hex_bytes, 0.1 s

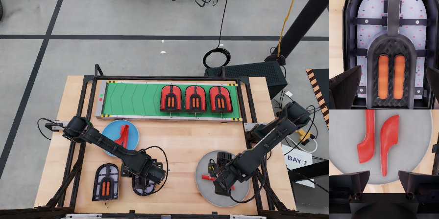R 238 950 98, -18 98 -5, -19 -9 -98, 60. L -100 966 117, 0 100 -2, -100 0 1, 70. Camera 1034, 0 91 41, 100 0 0

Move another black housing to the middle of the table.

80080080080080080040F8038008298008008001DC
